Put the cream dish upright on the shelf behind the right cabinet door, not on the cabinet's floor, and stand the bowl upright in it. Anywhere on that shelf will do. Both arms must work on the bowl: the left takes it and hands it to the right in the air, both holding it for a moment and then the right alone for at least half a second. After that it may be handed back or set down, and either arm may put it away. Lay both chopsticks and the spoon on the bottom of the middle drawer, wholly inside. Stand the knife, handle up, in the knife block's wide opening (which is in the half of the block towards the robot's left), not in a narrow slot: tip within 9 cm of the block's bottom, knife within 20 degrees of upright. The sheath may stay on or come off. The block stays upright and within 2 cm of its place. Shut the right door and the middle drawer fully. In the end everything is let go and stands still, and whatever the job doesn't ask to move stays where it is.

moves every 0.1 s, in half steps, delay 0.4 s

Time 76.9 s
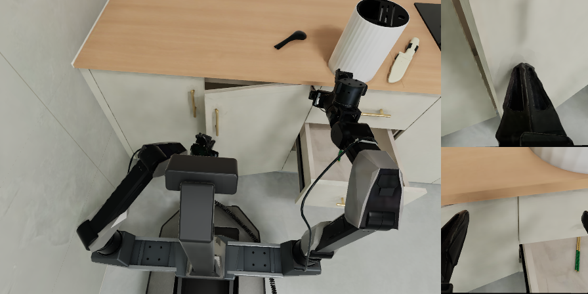C558 R588648399518537591598504479103 L497723399540531586591499459000

R453484560510496499500 L489500547
R453488562508496497500 L492500541502502500500
R456494567508496497500 L495498534
R458498569508496497500 L492500529
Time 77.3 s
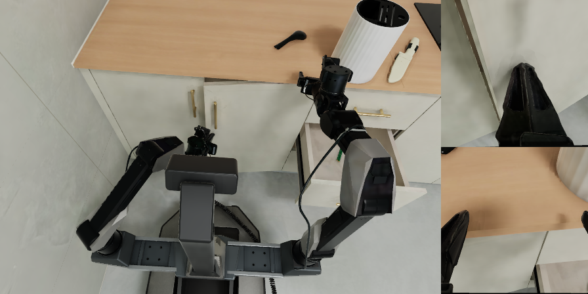C558 R577641409515529594599503483103 L496723409542529586590499456000

R462506571508498497500 L495500523
R464508572506498497500 L495500520
R477512547 L494500511
R484512542502498498500 L495500509
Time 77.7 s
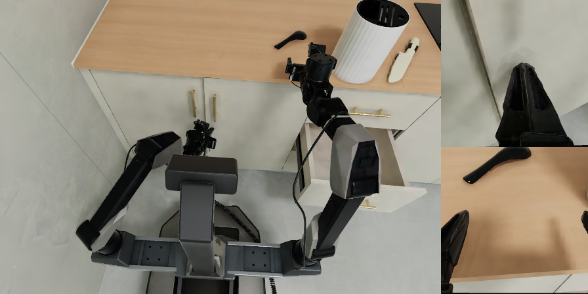C558 R569637420514522597599503485103 L495723416543528586589500455000

R486508544504498499500 L494500511
R486506544504498499500 L494498513502502500500
R490514529 L495500509
R493512523 L495500507
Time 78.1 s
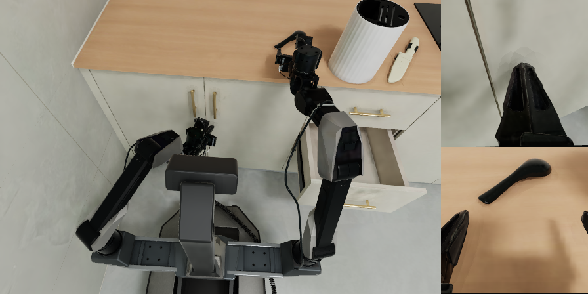C558 R564637432513517598599501487103 L495723418543528586590499455000

R495508523502500498500 L495500507
R495506523 L495498507
R497512522 L495498509
R498510518 L495498507
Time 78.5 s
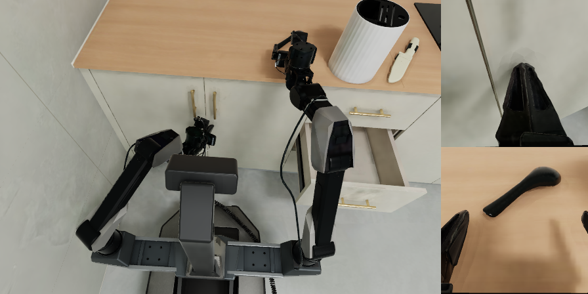C558 R562638438513515598599501487103 L495723420544528586589500455000

R498506516 L495500507
R500506516 L495500507
R500508516 L495500507
R501508510 L495500505
